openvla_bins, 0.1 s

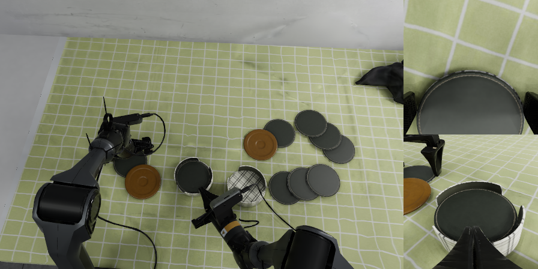R 3 163 903, -51 -59 63, 85 -47 25, 0. L -225 60 986, -6 28 96, 98 -19 12, 98. Camera 931, 1 -43 -90

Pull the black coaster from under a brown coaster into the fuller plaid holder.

128 128 128 128 128 128 0 128 128 128 127 129 127 238
